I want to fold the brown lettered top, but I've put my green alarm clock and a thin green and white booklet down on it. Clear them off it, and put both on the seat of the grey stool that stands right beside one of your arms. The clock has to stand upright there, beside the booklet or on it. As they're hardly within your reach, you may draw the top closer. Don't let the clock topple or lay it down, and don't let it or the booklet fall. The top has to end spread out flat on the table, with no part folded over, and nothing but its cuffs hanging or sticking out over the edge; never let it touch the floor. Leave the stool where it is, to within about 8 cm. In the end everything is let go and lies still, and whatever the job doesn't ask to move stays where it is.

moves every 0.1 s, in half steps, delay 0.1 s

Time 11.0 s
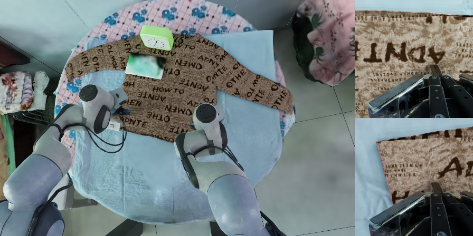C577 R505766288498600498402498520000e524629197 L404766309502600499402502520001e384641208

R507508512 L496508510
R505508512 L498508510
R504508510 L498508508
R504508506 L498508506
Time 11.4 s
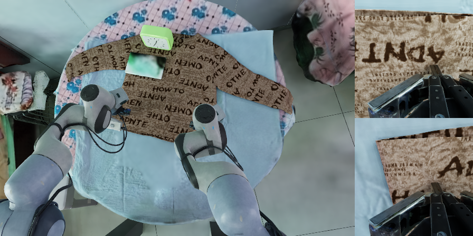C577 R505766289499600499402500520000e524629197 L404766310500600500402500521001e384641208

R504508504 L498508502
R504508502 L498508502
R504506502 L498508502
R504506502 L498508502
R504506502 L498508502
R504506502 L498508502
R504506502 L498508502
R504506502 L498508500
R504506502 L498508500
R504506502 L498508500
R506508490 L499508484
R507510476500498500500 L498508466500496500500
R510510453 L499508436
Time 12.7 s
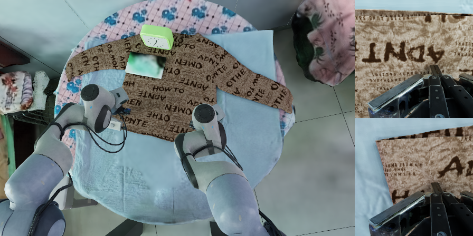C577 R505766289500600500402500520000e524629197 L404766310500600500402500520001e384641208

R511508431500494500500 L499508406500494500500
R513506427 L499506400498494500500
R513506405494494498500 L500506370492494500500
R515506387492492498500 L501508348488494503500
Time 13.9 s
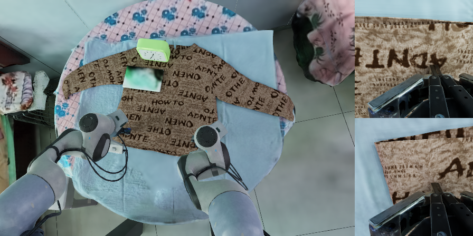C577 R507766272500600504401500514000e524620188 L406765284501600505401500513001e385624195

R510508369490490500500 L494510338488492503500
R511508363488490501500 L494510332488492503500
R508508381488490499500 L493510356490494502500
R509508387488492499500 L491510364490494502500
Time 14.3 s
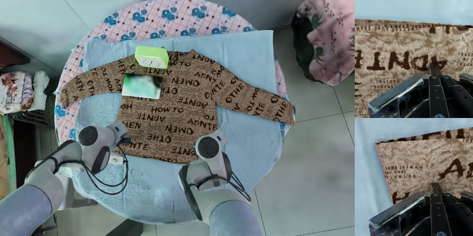C577 R508766263500600504401500512000e525617184 L407765272501600504401500510001e385619190

R507508386490490500500 L489510360490494502500
R506508380490490500500 L489510350490492502500
R507508386490490500500 L489510360488492503500
R506508378490490500500 L489508350488492503500
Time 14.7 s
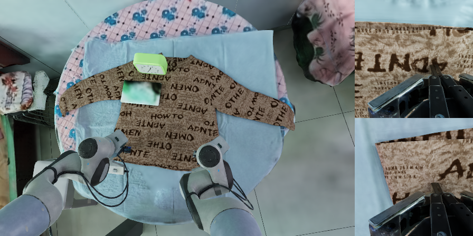C577 R509766256500600504400500509000e525614180 L407765262501600505400500508001e385616185

R508508371490488500500 L491508344488492503500
R506508382490490500500 L489508358490492502500
R508508375490490498500 L489508350490492502500
R508508371490490498500 L491508344490492502500
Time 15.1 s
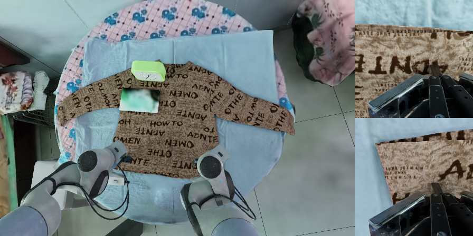C577 R509766248500600504400500506000e525612176 L408766251501600504400500505001e385612179

R508508383490490498500 L489508358490494502500
R508508377490490498500 L489508350490492502500
R508508373490488498500 L489508344490492502500
R508508383490490498500 L487508358490492502500
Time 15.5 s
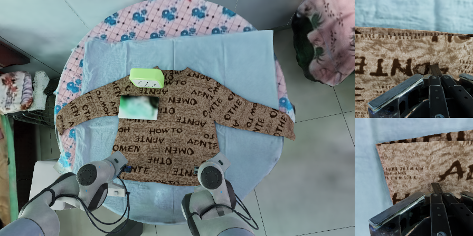C577 R509766240500600504400500504000e525609172 L409766240501600504400501502001e385610174

R508508381490490498500 L487508356490494502500
R508508379490488498500 L487508354490492502500
R508508383490490498500 L487508362490492502500
R509508389490490498500 L486506369490494502500
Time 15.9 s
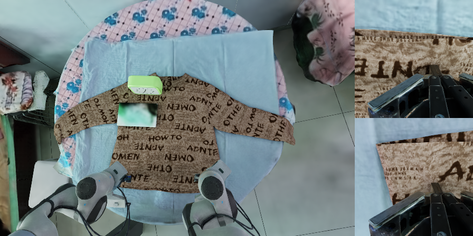C577 R510766233500600504400500501000e525608169 L409766230501600504400501500001e385607170

R509508401490492498500 L486506383490496502500
R510508411490492498500 L485506397490496502500
R509508428490494498500 L486506419490496502500
R509508441490496498500 L485506437490496502500
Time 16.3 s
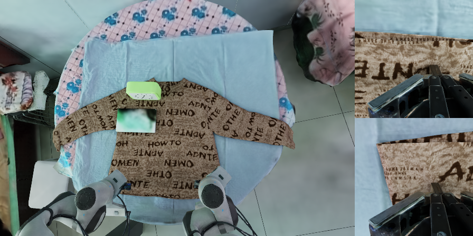C577 R509766227499600504400500498000e525607166 L409766222501600504400501499001e385606166

R510502459490496498500 L484500463492496502500
R509494474490496498500 L483494483492496502500
R509472482490496498500 L484472493492496502500
R508450490492498498500 L482450501492496502500
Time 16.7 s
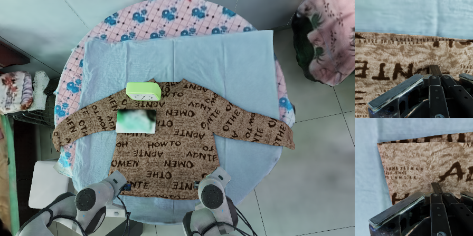C577 R509766227500600502400500497000e525606165 L409766222501600503400501499001e384606165

R508414502494498498500 L483414513494496502500
R509382512 L483380519
R510394506 L482394509
R510420496 L484418495
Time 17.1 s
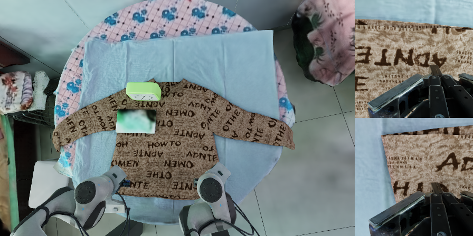C577 R509757231501600500400501497000e525604160 L409756228499600501400499497001e382604160

R509454480 L483452479
R507478472 L483478471
R507488470 L482490469494500496500
R507490470 L482492467494500496500
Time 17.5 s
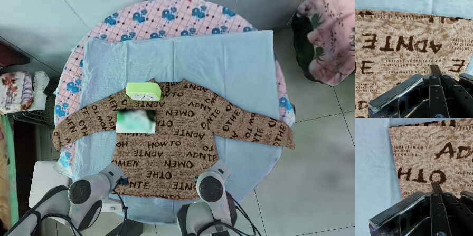C577 R510752232501600501400501497000e525603153 L409752229499600502400499497001e380602154

R507488476 L485488473
R505486484 L489486483
R504486490 L496484490
R502490496 L500488496
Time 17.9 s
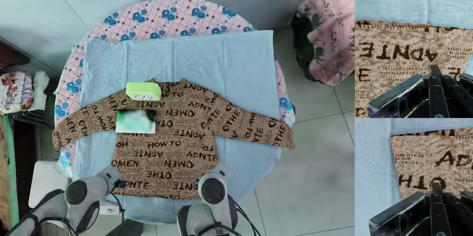C577 R510751229501600499400501496000e525602151 L407751225500600499400500497001e379602151

R500496500 L502494500
hold
R498504504 L502504504
R498506504 L502506504
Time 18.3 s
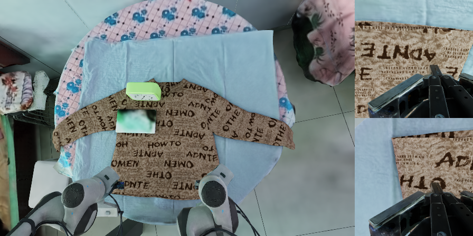C577 R511750228501600500400501496000e525602148 L407749225500600500400500497001e379601149

R498506504 L502506504
R498506504 L502506504
R498506504 L502506504
R498506504 L502506504
R498506504 L502506504
R498504504 L502506504
R498504506 L502504504
R498502506 L504502506
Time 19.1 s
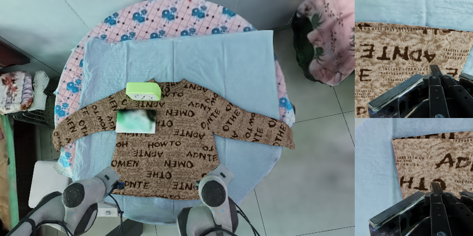C577 R511751228501600499400501496000e525602149 L407750224500600499400500497001e379601149

R498500506 L504500508
R498500504 L504500506
L502500504
hold
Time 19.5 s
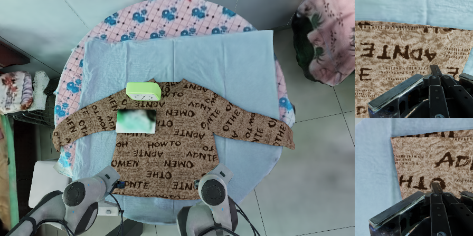C577 R510751229501600499400501496000e525602150 L407750225500600499400500497001e379602150

hold
hold
hold
L501492516504506498514
L500486532506512496500
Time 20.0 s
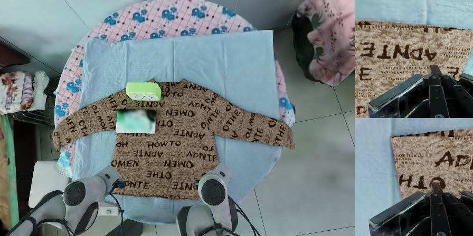C577 R510751229501600500400501496000e525602150 L407750226500600500400500498001e379602150

L499474564510526492512
L496464590513536487500
L493456612517546483507
L494454626517552483509
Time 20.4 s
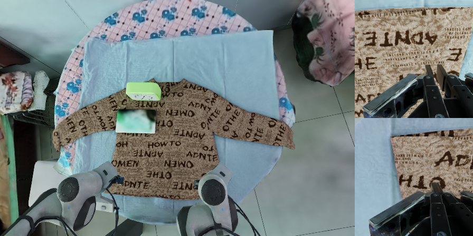C577 R510751229501600500400500496000e525602150 L407745236507600506401506514013e379602152

L496454630519554483518
L502454632519556483510
L506456632517556483519
L508456632515558483511
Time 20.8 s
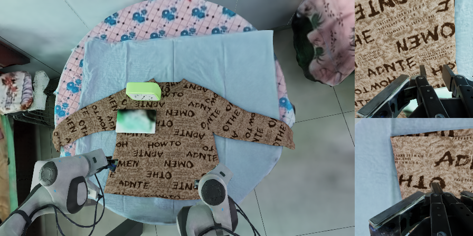C577 R510751229501600500400500496000e525602150 L406737256520597514411512543031e379603157

L508458634515558483519
L509460636515558481510
L507466638515556481519
L507470640515556481509
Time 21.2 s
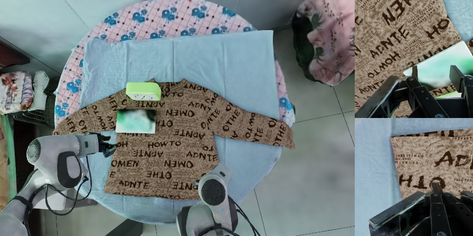C577 R510751229501600500400501496000e525602150 L407730273532594515426514566050e380606166

L513478644515556481516
L517484645515558481507
L525490647517558479514
L529496649517558479507
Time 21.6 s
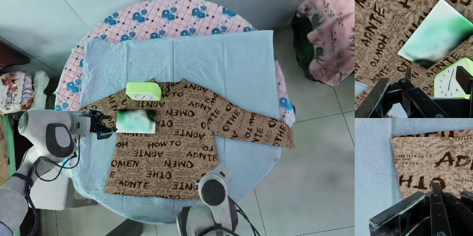C577 R510751229501600500400501496000e525602150 L408726292544589513450512586066e380612179

L533502651517558479513
L535508652515558479507
L535510648515554479512
L533514645515552479506
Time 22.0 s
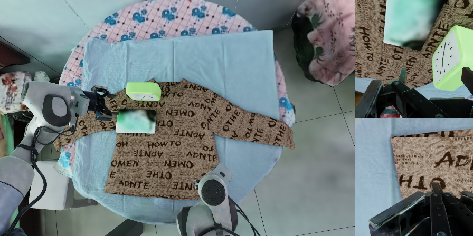C577 R510751229501600500400501496000e525602150 L414724315558582506482506598080e378628199

L524516621511542483508
L515516599510536490500
L503514564504522496500
L494510536502514502500
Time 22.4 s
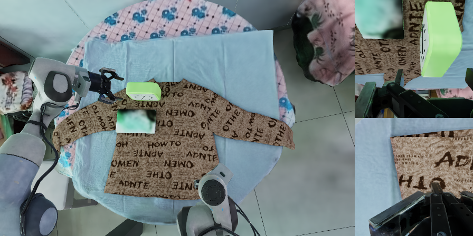C577 R510751229500600500400500496000e525602150 L419726330566575500501500600088e375647212

L489506515498508506500
L486502501496504508500
L484500495496504508500
L484502491494502508500
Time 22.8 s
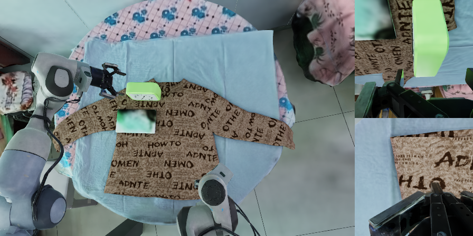C577 R510751229500600500400500496000e525602150 L420726333567575499504498600088e375655216

L486504491494500506500
L490504494494498504500
L496504496
hold
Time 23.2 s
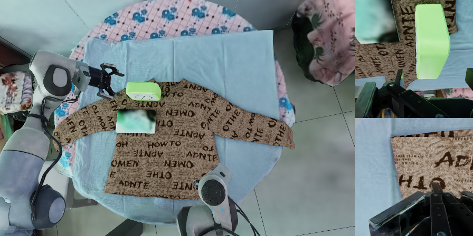C577 R510751229500600500400500496000e525602150 L418726332564576497505500600088e374655216

hold
hold
hold
hold
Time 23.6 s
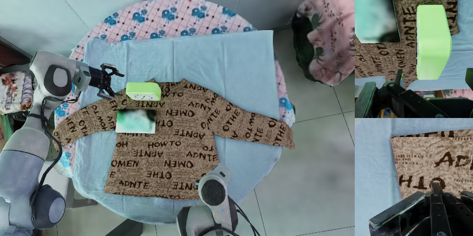C577 R510751229500600500400500496000e525602150 L418727332565576497504501600088e374656216

hold
L510516502
L522532501
L538554502
L552572505
L544564508
L540556508
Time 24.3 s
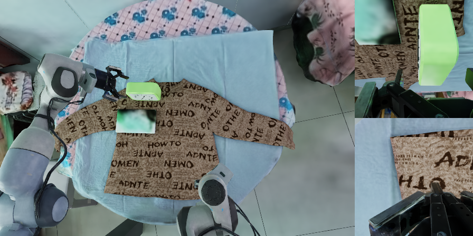C577 R510751229500600500400500496000e525602150 L424735331565576495505502600088e376659217

L535546510
L529536511
L529534511
L520524509504500502460
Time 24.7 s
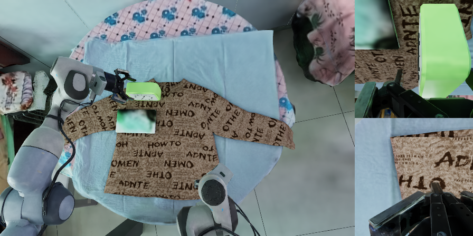C577 R510751229500600500400500496000e525602150 L428741331565576495505502600088e378662218

L512516509504500502460
L506508510504498502460
L502504510504498502460
L502502508504498502460
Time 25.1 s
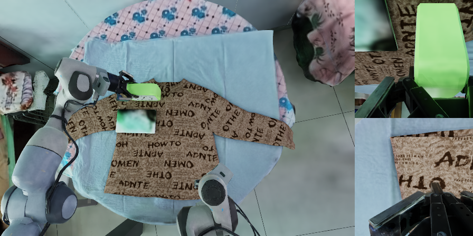C577 R510751229500600500400500496000e525602150 L430743331565576495505502600056e379664218

L502502506504498502460
L502502506504498502460
L502502504502500502460
hold
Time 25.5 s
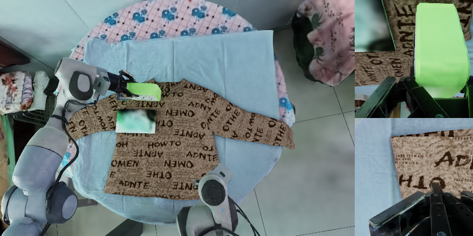C577 R510751229500600500400500497000e525602150 L430742332565576497504500600055e379664218

L500502498
L498502498
L498502498
L498484496
L498466494
L493434480
L490404468
L488414467
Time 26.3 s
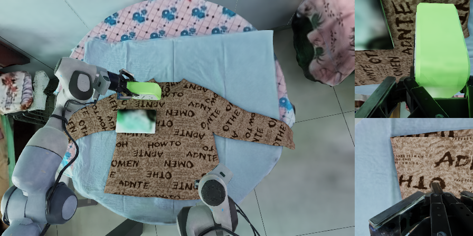C577 R510751229501600500400501497000e525602150 L430738333564576498504499600055e379661217

L488436465
L488464469
L491486472
L493494478
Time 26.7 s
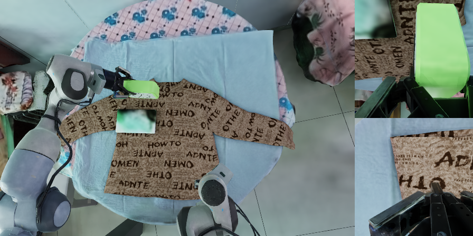C577 R510751229501600500400501497000e525602150 L430731331564577498505499600055e379654215

L495492482
L495488486
L496484490
L498486492
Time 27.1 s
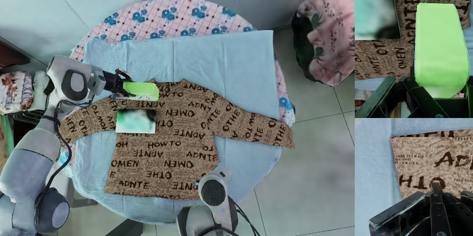C577 R510751229501600500400501497000e525602150 L429732329564577497504500600055e379653215

L500490494
L504496496
L504502500
L504504502
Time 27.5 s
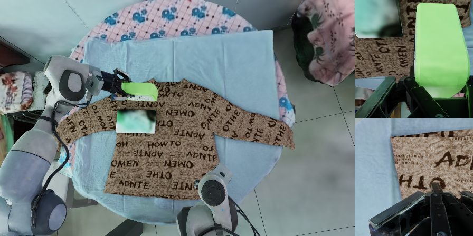C577 R510751229501600500400501497000e525602150 L428730328564577497504501600055e378651214

L504502504
L504502504
L502502506
L500502506
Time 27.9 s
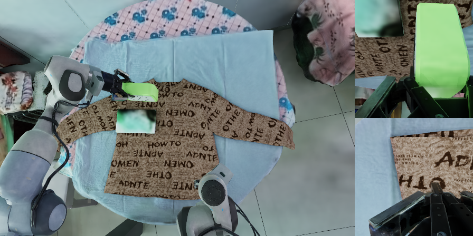C577 R510751229501600500400501497000e525602150 L429730328564577496505501600055e378651214

L500502506
L500502506
L502502506
L502502506
L502500506
L500498506
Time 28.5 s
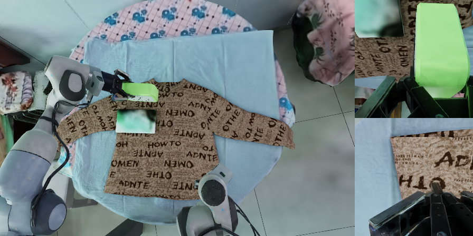C577 R510751229501600500400501497000e525602150 L429731328564577496505501600055e378651214

L500498504
hold
hold
hold
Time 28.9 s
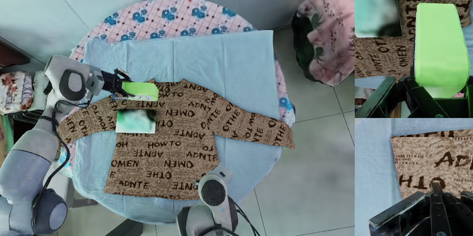C577 R510751229501600500400501497000e525602150 L429730329564577497504500600055e378652214

hold
L481500487500496500490
L463500476500492500490
L423498450500484500490
L392494423502476500490
L363486394502472500490
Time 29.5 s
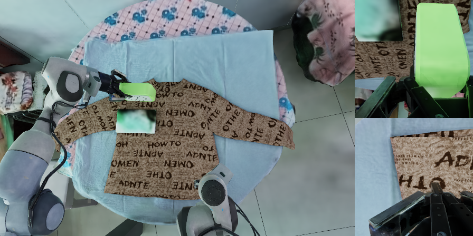C577 R510751229501600500400501497000e525602150 L421732328564577500499501600055e375647212

L348482371502468500490
L339480356502466502490
L339484350502464502490
L341488349502464502490
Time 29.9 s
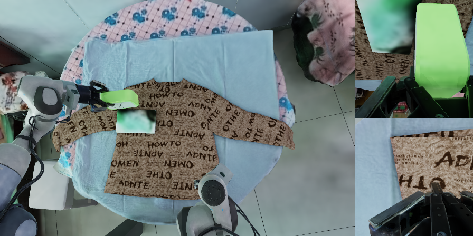C577 R510751229501600500400501497000e525602150 L398730315564576510484501599055e368631201

L343490353502464502490
L345490357502464504490
L347490361504464504490
L347488365504464504490
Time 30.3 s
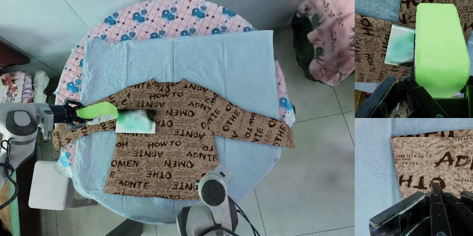C577 R510751229501600500400501497000e525602150 L377730300562576518469503595055e363619189

L349488367504464502490
L350486369504464502490
L350486371506462502490
L352486373506462504490
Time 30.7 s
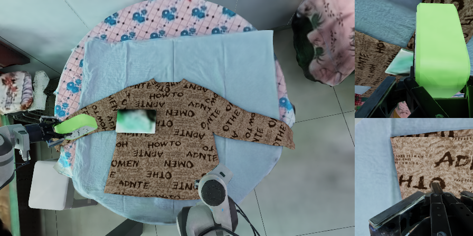C577 R510751229501600500400501497000e525602150 L350729282557577529452503588055e359612177

L356486375506462504490
L358486377506464504490
L358486379506464502490
L358486381506464502490
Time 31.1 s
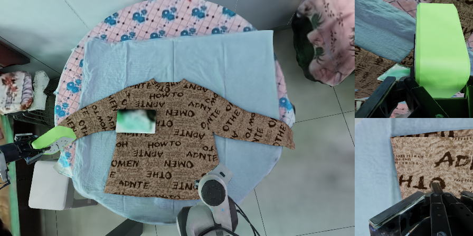C577 R510751229501600500400501497000e525602150 L326728266550578538437502578055e356609168

L360486381506464502490
L364486380506466500490
L366488380506466500490
L366492382506466500490
